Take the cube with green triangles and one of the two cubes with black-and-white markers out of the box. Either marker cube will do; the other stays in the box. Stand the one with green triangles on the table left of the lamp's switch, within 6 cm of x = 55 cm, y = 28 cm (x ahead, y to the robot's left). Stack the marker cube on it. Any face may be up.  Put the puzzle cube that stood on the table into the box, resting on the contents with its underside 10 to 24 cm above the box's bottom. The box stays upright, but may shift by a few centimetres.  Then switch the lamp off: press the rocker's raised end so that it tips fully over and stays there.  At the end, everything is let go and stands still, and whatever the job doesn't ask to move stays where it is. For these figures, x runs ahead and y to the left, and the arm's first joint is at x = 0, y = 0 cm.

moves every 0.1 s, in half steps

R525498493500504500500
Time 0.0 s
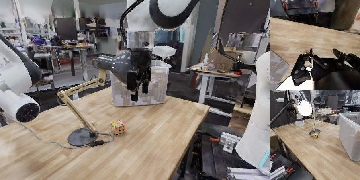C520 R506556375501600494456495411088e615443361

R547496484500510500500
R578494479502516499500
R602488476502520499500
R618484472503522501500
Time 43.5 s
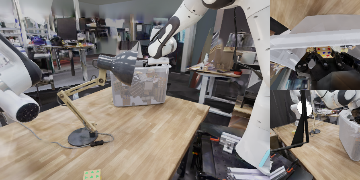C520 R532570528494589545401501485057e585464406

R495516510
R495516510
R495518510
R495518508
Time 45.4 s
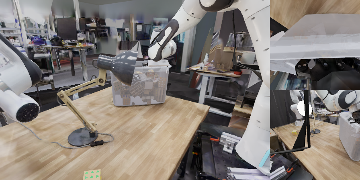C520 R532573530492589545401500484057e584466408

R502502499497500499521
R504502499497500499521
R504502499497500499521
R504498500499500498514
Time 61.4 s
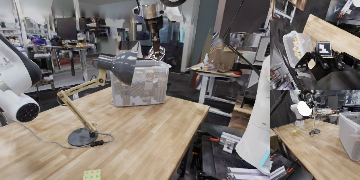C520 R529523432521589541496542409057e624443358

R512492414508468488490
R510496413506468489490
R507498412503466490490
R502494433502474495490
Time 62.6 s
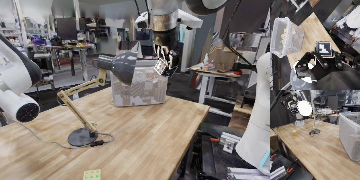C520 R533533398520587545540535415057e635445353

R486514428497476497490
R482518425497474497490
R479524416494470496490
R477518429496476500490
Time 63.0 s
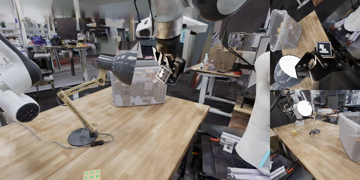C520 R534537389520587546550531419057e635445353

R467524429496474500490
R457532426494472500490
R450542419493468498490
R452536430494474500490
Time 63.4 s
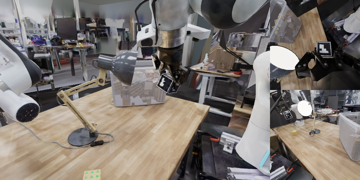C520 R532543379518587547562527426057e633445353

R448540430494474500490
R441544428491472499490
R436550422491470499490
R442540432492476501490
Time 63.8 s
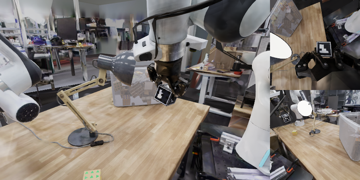C520 R529551371515587546572522434057e628444354

R438542432494474500490
R429542431494470500490
R422542431496468500490
R413546430499464498490
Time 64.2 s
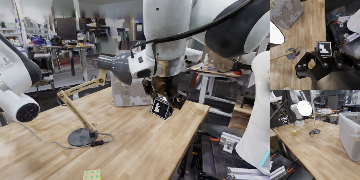C520 R525559363513588546580518443057e620444355

R407550431505460496490
R412544437505464496490
R409548436505464496490
R405552436505464496490
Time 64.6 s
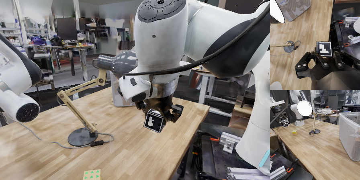C520 R518566357509585551590515459057e607444356

R408548439503466497490
R404552438503464497490
R401556437502464495490
R401554437503466497490
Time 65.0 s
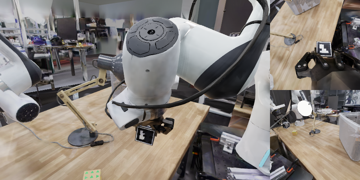C520 R510574352505583556596511475057e594447356

R399560436502466495490
R397562437502466495490
R397562439504466494490
R397562443504468494490
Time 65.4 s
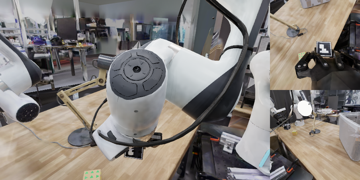C520 R501582347500581558599508490057e581452356

R403556447504470494490
R410548455504474494490
R419538460505478496490
R430528467504484499490
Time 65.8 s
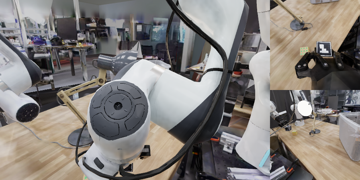C520 R492591343496580560600502504057e570460355

R437522469503486501490
R443516473503488501490
R448512475503490501490
R452510475503492501490
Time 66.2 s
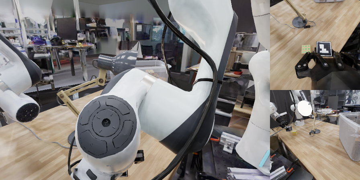C520 R488594341495580560600499509057e565464355

R454510475501492504490
R454510475501492504490
R455510477501492504490
R459506477501494504490
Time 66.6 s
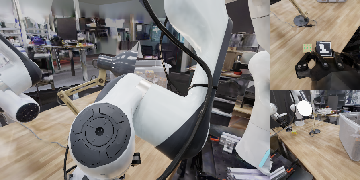C520 R486596341494579561599498512057e563465354

R462502480502494506490
R467500481502496506490
R469498482500496506490
R471496481500498506490
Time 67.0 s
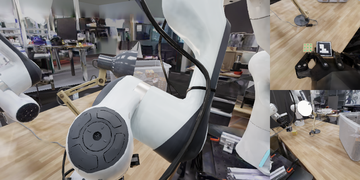C520 R485597340494579561599498513057e562466354

R470496484500498506490
R475498484
R483500489
R492502495
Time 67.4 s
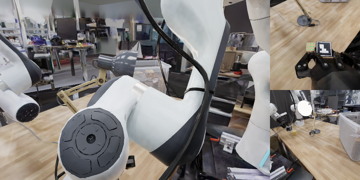C520 R482596338491579561599500515057e562467353

hold
hold
hold
R503498501
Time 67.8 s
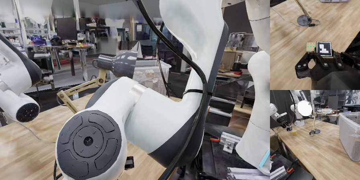C520 R481596338491579561599500514057e561468353

R504498500
hold
hold
hold
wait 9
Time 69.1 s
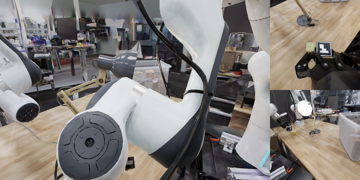C520 R482597338491579561599500514057e561468353

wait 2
R478502510
R457506521
R432512530
R417520534
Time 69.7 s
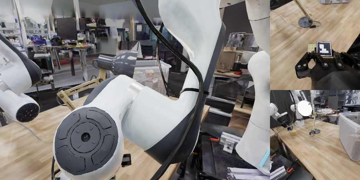C520 R478595341490578562599502514057e561468353

R415528530499502496490
R425542522498502494490
R439550515498500494490
R456546508498500494490
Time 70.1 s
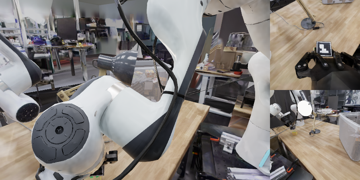C520 R470597344490578562599502513057e557472354

R467544504498500494490
R473542502498498494490
R475536501
R477536502
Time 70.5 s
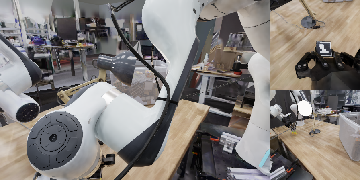C520 R468600345491578562599502512057e555475354

R479538502
R482538503
R481540501
R481542501
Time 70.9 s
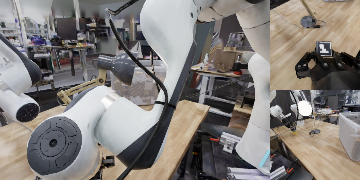C520 R468602345491578562599501513057e554476354

R480540499
R480536499
R480532499
R480528497
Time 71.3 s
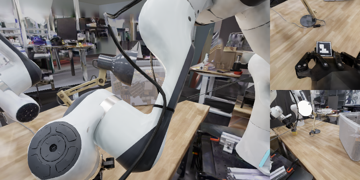C520 R468604345492578562599500513057e553477354

R480526497
R481522496
R488518496
R493510498
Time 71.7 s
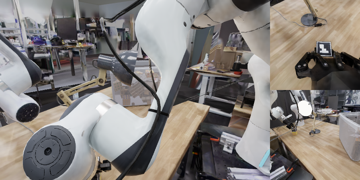C520 R465606345492579561599501513057e551480353

R501508497
R504508499
R506508498
R504502499
R502496499
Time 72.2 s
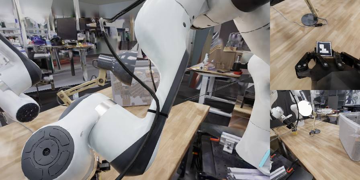C520 R465606345491578561599500513057e551480353

R502496499499500498521
R504496499499502498521
R504496499499502498521
R502496499500502500514
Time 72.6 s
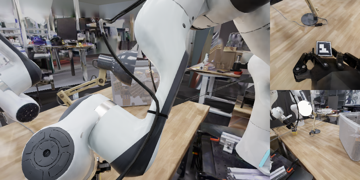C520 R465607345492579561599500514076e551480353

R502492499
R500490500
R500488500
R503490501
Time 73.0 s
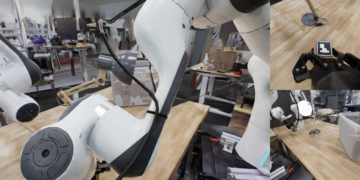C520 R464606345491579561599500514078e551481353

R504492500
R507492502
R507494502
R507492502
R505492502
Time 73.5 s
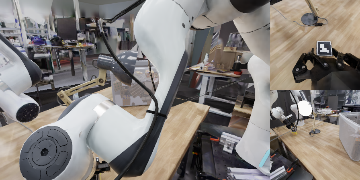C520 R464606345492579561599500513078e551480353

R505492502
R506494504
R506496504
R506500504
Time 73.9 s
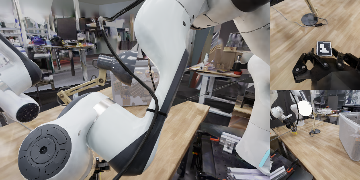C520 R464605345492579561599500513078e551480353

R505500502
R505500502
hold
hold
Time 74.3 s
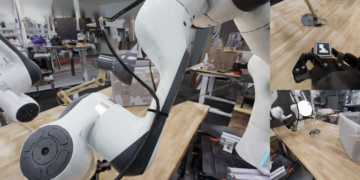C520 R465605345492578561599500513078e551480353

hold
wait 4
R499476498
R499450498
R498404505
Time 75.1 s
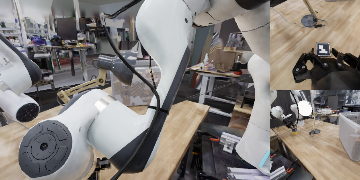C520 R465602345492578562599500512078e553478353

R499370509
R496388536498496494491
R494424562498494490491
R492464586499492485493
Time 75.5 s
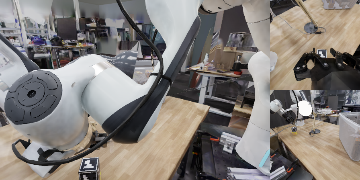C520 R463585350492578562599499514069e558470355

R495496570498494488500
R492522569498494488494
R486536565496494489494
R480546570496492491495
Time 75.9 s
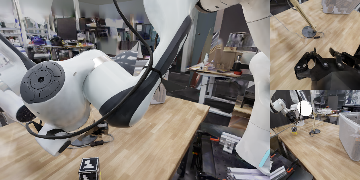C520 R463585362497578563599493514062e559469359

R475546557495492493500
R471556558495490491473
R467564560496488491473
R461572566496486489476
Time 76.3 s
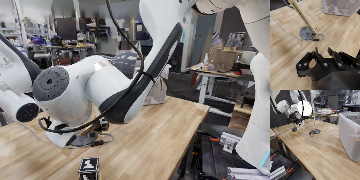C520 R463590372500578563598487516043e557471362

R460564554496488491487
R457568555497488493473
R453566550497488493476
R454564548495490493476
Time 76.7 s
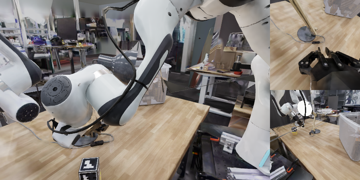C520 R462596380502578563597483519028e554475365

R456562542496490495484
R458556535497490497494
R459550528497490497489
R461544521497492497489
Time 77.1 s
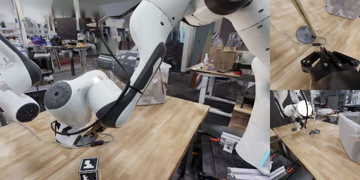C520 R461602387504578562596479520009e552479367

R461540517497492499491
R463538516497492499500
R466538517497492499500
R468538517497494499500
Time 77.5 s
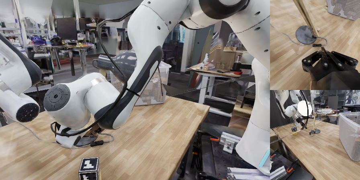C520 R459604389505578562595477521000e550481368

R468538518498494501500
R469534514496494501500
R469530510496494501500
R470526505496494501500
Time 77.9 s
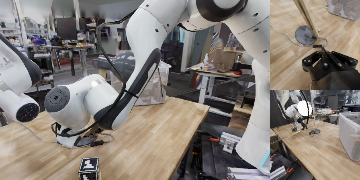C520 R459606391505578562595477521000e549482369

R472524504496494501500
R473524502496494501500
R475526501496494501500
R477524502
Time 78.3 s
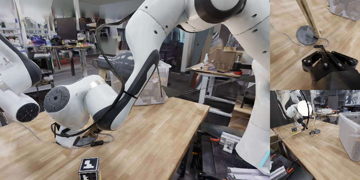C520 R457607391504578562595477523000e549484369

R485518501
R491510499
R497502497
R499496496
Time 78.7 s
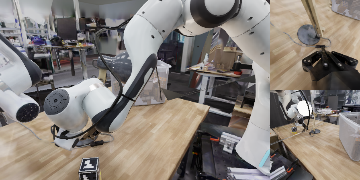C520 R455610391503579561594478524000e547486370

R501494497
R504494499
R504496500
R505496502
R505496502
R505496502
R505496502
R505496502
R505496502
R507496502
R507496502
R507496502
R507496502
R505496502
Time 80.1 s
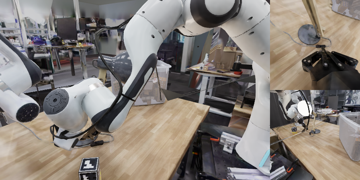C520 R455609391503579561594478525000e547486370

R504496500
R503496501
hold
hold
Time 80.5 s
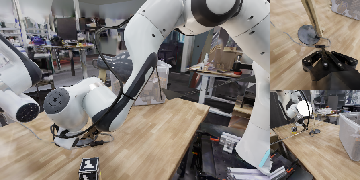C520 R455609391503579561594478525000e548485370

hold
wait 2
R497514514
R496526529
R493536539
